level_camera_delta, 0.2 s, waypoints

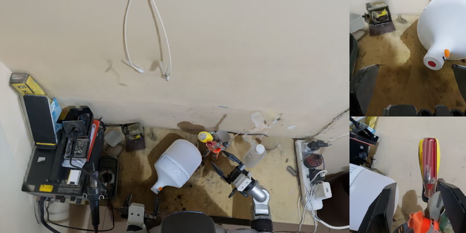R 145 945 249, -75 -18 63, 65 -40 65, 47. L -103 1028 136, 17 40 90, 98 1 -19, 81. Camera 1117, 0 92 39, 100 0 0

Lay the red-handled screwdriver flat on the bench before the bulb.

R506488502507501503499 L501494501502500498500
